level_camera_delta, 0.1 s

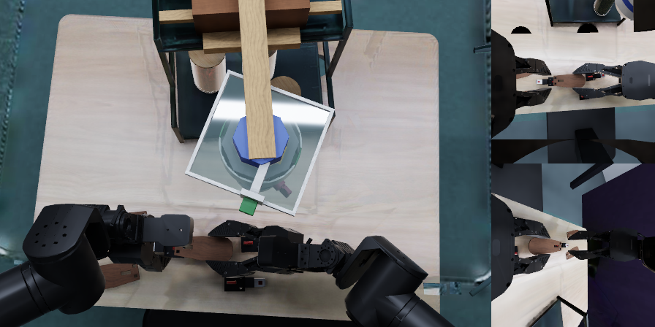R -58 1155 71, -82 57 5, 7 0 100, 45. L -151 1131 75, 21 98 -1, -6 0 -100, 36. Camera 1206, 0 98 20, 100 0 0

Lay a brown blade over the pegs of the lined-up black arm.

R496501500501499499486 L500500500500500500499
